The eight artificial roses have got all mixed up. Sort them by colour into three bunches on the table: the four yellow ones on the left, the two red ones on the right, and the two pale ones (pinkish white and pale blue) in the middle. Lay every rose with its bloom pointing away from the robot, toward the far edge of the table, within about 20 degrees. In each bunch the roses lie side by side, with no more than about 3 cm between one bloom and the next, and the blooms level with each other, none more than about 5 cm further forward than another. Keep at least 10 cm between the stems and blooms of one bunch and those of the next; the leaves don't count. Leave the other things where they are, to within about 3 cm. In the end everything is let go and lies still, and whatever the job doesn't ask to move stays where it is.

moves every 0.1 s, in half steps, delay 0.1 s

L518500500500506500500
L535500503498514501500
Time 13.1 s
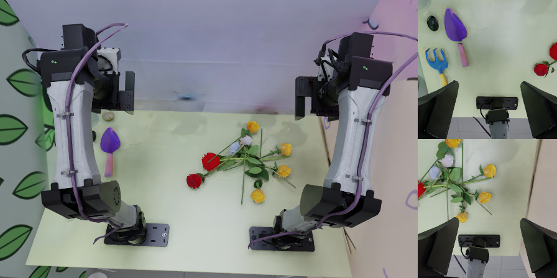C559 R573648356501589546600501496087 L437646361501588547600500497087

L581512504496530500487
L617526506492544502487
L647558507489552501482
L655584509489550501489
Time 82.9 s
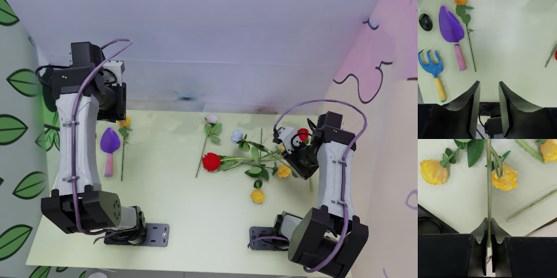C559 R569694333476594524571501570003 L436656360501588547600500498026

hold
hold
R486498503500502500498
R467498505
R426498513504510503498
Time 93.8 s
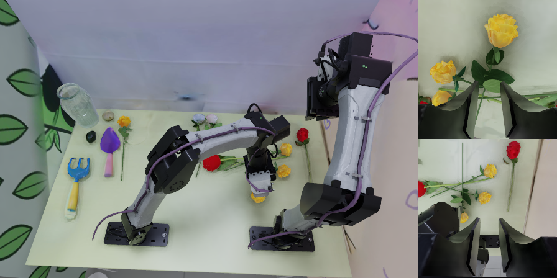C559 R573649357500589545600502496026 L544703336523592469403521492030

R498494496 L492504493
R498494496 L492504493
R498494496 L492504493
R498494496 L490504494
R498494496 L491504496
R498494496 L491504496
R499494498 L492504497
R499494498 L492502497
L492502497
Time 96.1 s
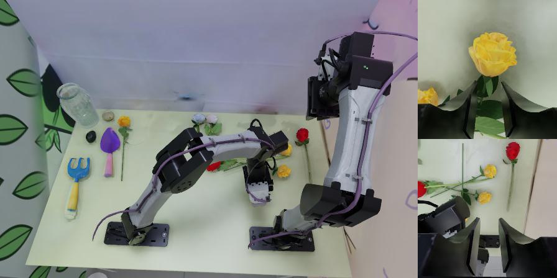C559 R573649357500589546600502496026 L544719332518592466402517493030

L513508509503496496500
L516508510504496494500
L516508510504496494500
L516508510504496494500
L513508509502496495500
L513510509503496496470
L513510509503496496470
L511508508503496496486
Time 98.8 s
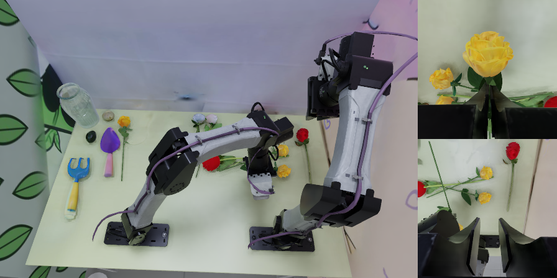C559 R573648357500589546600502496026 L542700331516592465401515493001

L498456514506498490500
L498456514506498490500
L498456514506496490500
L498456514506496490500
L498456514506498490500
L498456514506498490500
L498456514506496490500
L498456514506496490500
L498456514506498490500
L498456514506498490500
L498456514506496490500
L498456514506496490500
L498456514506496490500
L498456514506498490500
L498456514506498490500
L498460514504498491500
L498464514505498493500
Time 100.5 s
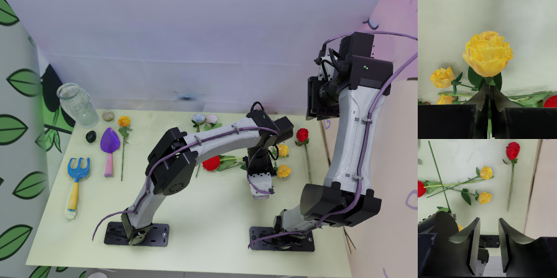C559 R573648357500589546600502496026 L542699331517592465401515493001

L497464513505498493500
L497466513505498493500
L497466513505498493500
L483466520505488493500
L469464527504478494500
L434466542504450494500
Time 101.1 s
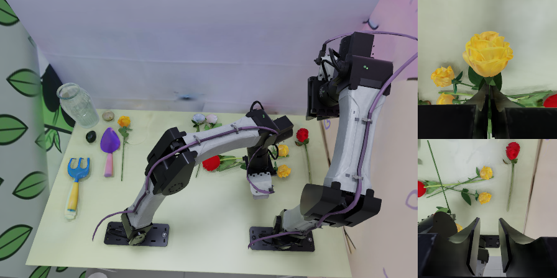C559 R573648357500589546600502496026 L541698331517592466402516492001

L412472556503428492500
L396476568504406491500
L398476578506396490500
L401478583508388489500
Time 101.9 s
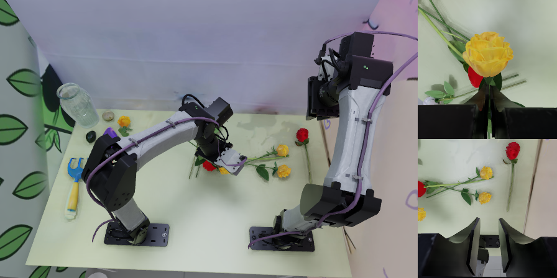C559 R573648357500589546600502496026 L504696345538592489445513418001

L380484594513370495500
L375484594513368495500
L371486594514368497500
L365484593516366496500
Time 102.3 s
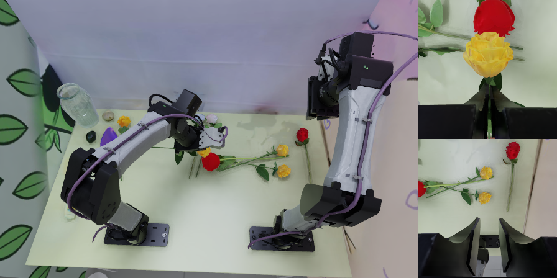C559 R573648357500589546600502496026 L484695356536593513503513401001

L363484592519366497500
L360482591520368499500
L357482590521368501500
L357482590519372502500
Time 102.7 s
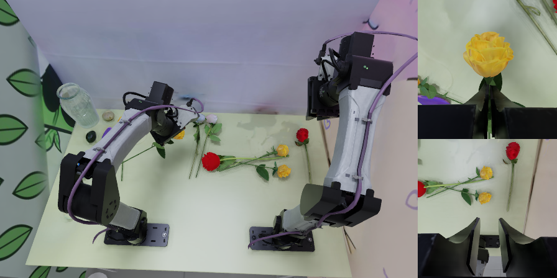C559 R573648357500589546600502496026 L463696366519593532562514423001

L357482594520374504500
L367484596521386505500
L377486589521396507500
L399514575522418509500
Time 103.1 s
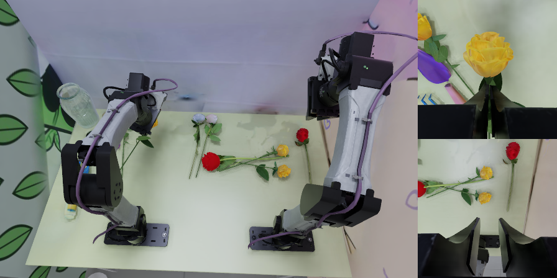C559 R573648357500589546600502496026 L443697374498593536594515469001

L416540565521432510500
L438568551520454508500
L454592541518468509500
L462590535515478508500
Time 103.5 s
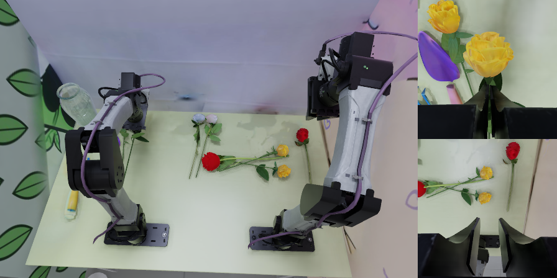C559 R573648357500589546600502496026 L434705379486593535599516495001

L465574542518482509500
L463542548522486509500
L463524546522486509500
L463508541521488510500
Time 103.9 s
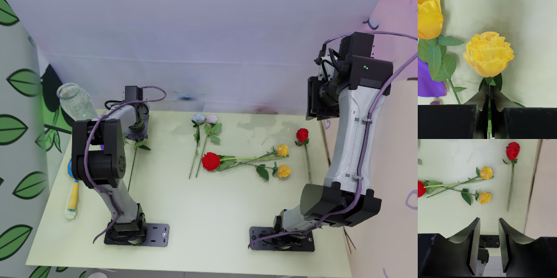C559 R573648357500589546600502496026 L433718379485593534599516499001

L463502539518488509500
L468500530513490509500
L470500524512490510500
L473500522511492508500
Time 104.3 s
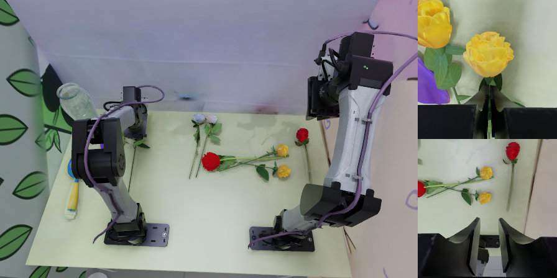C559 R573648357500589546600502496026 L431719382484591537599516501001

L475498522511492508500
L474498520509492509500
L474500520509492509500
L474500520509492509500
L474500520509492509500
L474498520511492508500
L474498520509492509500
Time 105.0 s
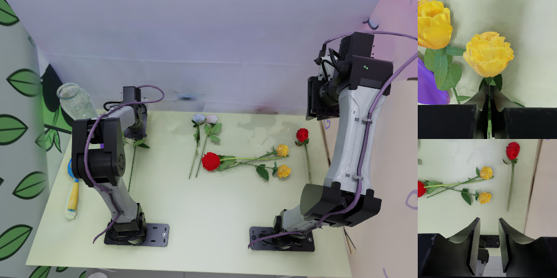C559 R573648357500589546600502496026 L431719382484591538599517501001

L477498516509492509500
L480500514506492508500
L482498513508492507500
L482500513508494507500
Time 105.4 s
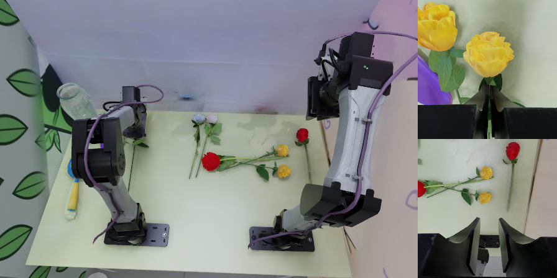C559 R573648357500589546600502496026 L430719383483591538598517502001

L482498513508494507500
L482498513507494505500
L483498511505494506500
L483498511505494506500
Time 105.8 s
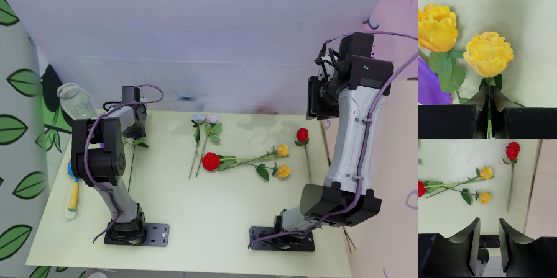C559 R573648357500589546600502496026 L430719383483591539598517502001

L483500511505494506500
L483498511505494506500
L483498511505494506500
L483498511505494506500
L483498511505494506500
L483498511505494506500
L486498512505494506500
L489498510504496504500
L493500508
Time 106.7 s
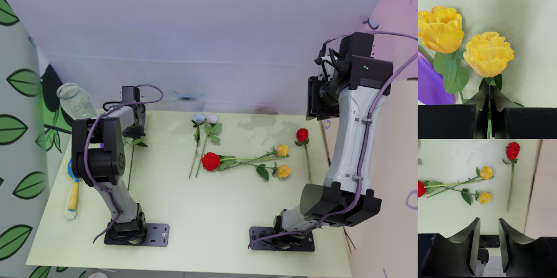C559 R573648357500589546600502496026 L429719384481590540598520504001

L496500504
L496500504
L497500504
L497500504
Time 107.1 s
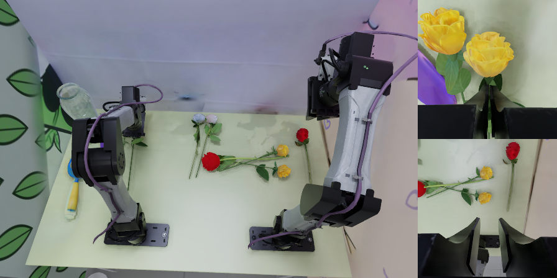C559 R573648357500589546600502496026 L428719384480589540598520504001

hold
L497500504503498501526
L499500503503498501526
L499500503502498499519
L513506500499502494500
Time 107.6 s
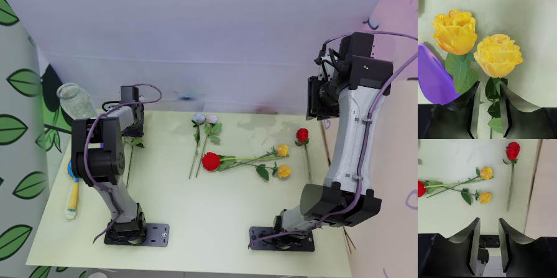C559 R573648357500589546600502496026 L426718384476588540597524507025

L513506500499502494500
L513506500499502494500
L513506500499502494500
L513492500499502494500
L513478500499502494500
L515440499499504494500
L517402498499504494500
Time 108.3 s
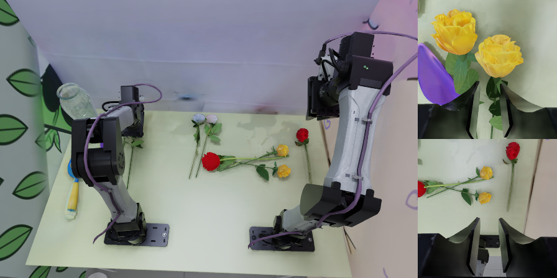C559 R573648357500589546600502496026 L426718384476589540597523506026

L546384488501514493500
L574380474502522490500
L618414445496540488500
L655446429493554486500
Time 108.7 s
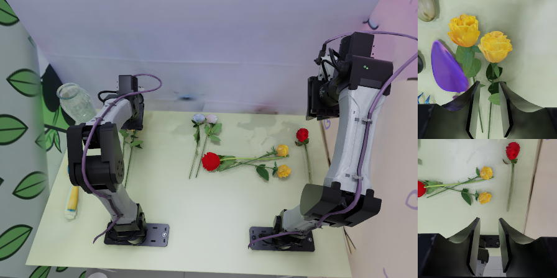C559 R573648357500589546600502496026 L431705384480589542598522502026

L671472418488566486500
L672488406485570488500
L666492407484574490500
L664492408484576490500
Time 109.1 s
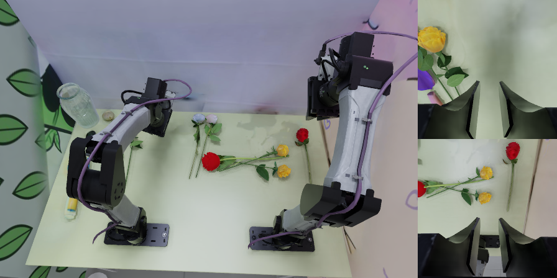C559 R573648357500589546600502496026 L458701375498591542594516470026

L661488410487578491500
L660486408485578492500
L659484411485578492500
L662482416486576494500
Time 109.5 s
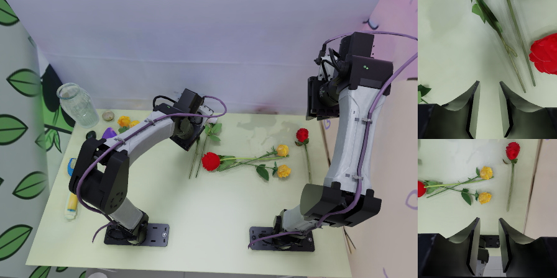C559 R573648357500589546600502496026 L484702363516593533576510435026

L651484426484570495500
L638488428483564497500
L607490437486550498500
L586488443487542500500
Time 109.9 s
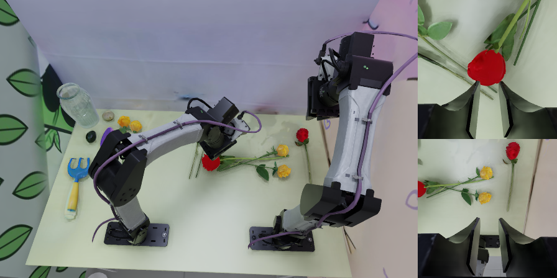C559 R573648357500589546600502496026 L509701354528594521550504413026

L554498455489530501500
L534506465491522500500
L515510472494516501500
L510510479496512500500
